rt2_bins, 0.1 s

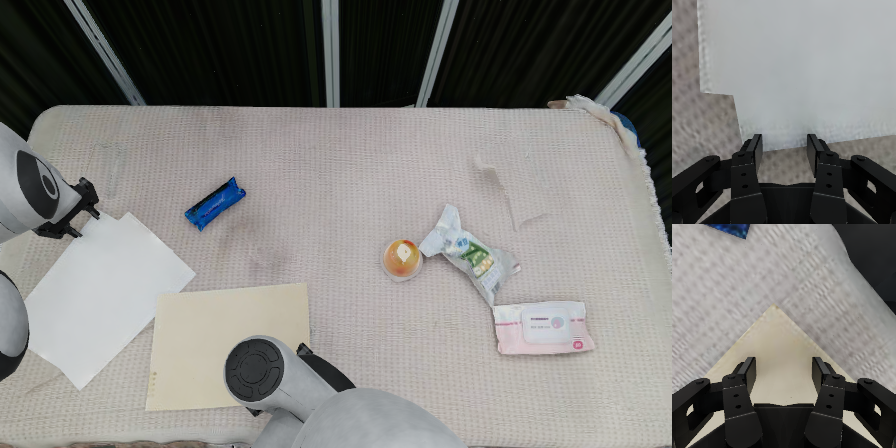R 278 77 17, 2 0 -100, -78 63 -1, 50. L 564 527 18, -1 0 -100, -85 52 1, 40. Camera 237 -20 870, 38 2 -92, 6 -100 0

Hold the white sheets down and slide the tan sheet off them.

0 127 126 128 128 128 126 105 128 128 128 128 128 128 134
